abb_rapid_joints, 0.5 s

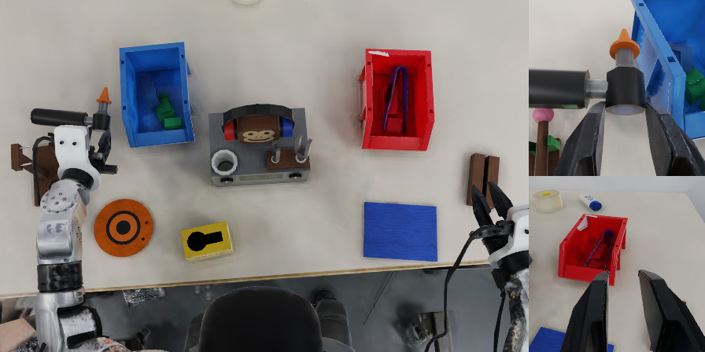R joints 22 -55 -52 -18 64 32 28, 258 -328 181, 95 16 -26, 17 -99 -2, 20. L joints -31 53 4 12 -44 38 -9, 399 282 81, 88 -10 -46, -11 -99 1, 28. Camera 89 -1 922, 26 0 -97, -2 -100 0
T_ROB_R: MoveAbsJ [22.4,-54.7,-52.3,-18.3,64.0,31.6,27.5], vmax, fine, tool0;
T_ROB_R: g_MoveTo 19.6;
T_ROB_L: MoveAbsJ [-31.2,52.8,4.0,11.9,-44.4,37.6,-9.4], vmax, fine, tool0;
T_ROB_L: g_MoveTo 27.9;

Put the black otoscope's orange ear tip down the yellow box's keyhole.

T_ROB_L: MoveAbsJ [-19.8,52.2,10.3,-0.8,-47.8,34.7,-7.4], vmax, fine, tool0;
T_ROB_L: g_MoveTo 13.6;
